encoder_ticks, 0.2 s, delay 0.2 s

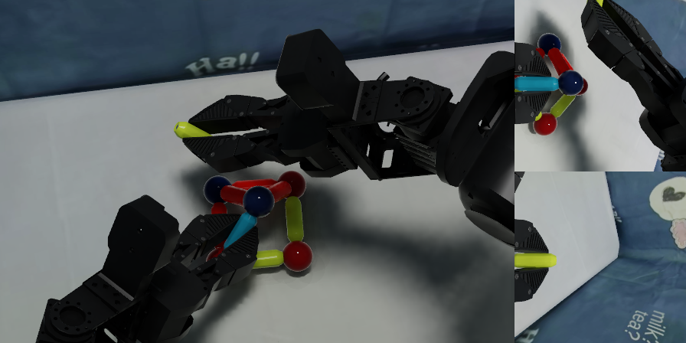R joints -19 -33 27 -122 -27 55 26, 485 0 107, 42 72 -55, 87 -50 1, 18. L joints 3 20 -23 -134 -6 63 -36, 390 -12 47, 46 -64 -61, -81 -59 1, 18. Camera 147 34 761, 39 -11 -91, -27 -96 0
1829,1674,2360,659,1746,2675,2346,18,2077,2275,1781,520,1981,2760,1634,18

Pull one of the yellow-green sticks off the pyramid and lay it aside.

1668,1753,2504,808,1821,2709,2431,0,2075,2275,1779,521,1981,2760,1634,0
